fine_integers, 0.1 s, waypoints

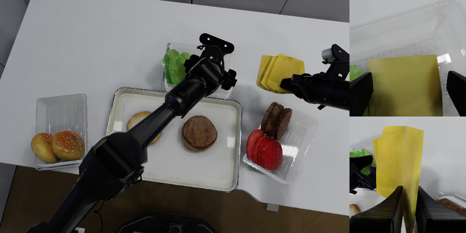R 456 -212 149, 42 53 -74, 3 -82 -57, 12. L 522 -32 42, 52 -11 -85, -26 -96 -4, 82. Camera 142 17 755, 30 5 -95, 15 -99 0
45559,-21185,14875,-24721,1322,-5562,1225,52195,-3203,4249,29537,-4146,8553,8167

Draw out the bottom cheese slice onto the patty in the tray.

45559,-21185,14875,-24726,1308,-5488,746,52154,-3059,4039,29531,-4067,8412,8897
